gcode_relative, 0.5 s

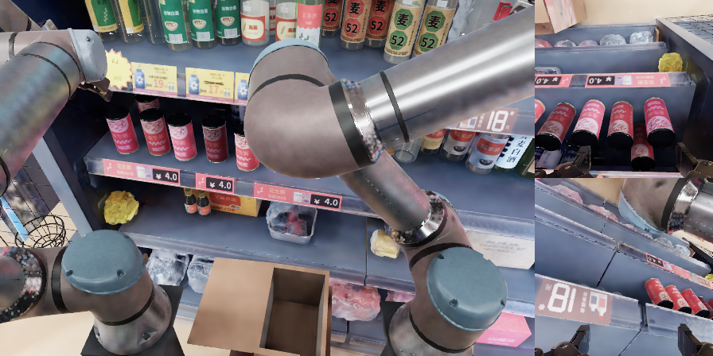R 264 -343 61, 47 36 -81, -36 91 20, 88. L 352 445 -28, 51 -13 -85, 16 99 -6, 88. Camera -328 -6 373, 74 6 -67, 8 -100 0

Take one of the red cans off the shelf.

T1 G91 G1 X-10.2 Y23.8 Z-13.8 A-1.1 B8.5 C-2.4 S87.6
T2 G91 G1 X7.2 Y10.5 Z-26.8 A-0.5 B-3.9 C-1.1 S87.6
